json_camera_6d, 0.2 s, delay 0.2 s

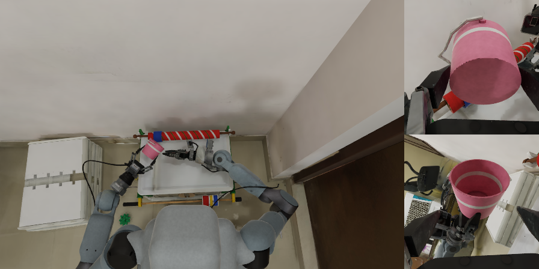R -190 89 1131, -99 -11 -3, -3 -4 100, 100. L -254 83 1130, 59 -74 34, 77 63 3, 79. Camera 1568, 2 -37 -93
{"right": {"position": [-0.190, 0.089, 1.131], "rotation": [0.110, -0.993, -0.033, -0.030, -0.036, 0.999], "gripper": 0.100}, "left": {"position": [-0.254, 0.083, 1.130], "rotation": [0.234, -0.246, -0.941, 0.775, 0.631, 0.028], "gripper": 0.079}}

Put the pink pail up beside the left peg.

{"right": {"position": [-0.202, 0.083, 1.132], "rotation": [0.113, -0.993, 0.026, -0.062, 0.019, 0.998], "gripper": 0.101}, "left": {"position": [-0.254, 0.083, 1.130], "rotation": [0.234, -0.246, -0.941, 0.775, 0.631, 0.028], "gripper": 0.039}}
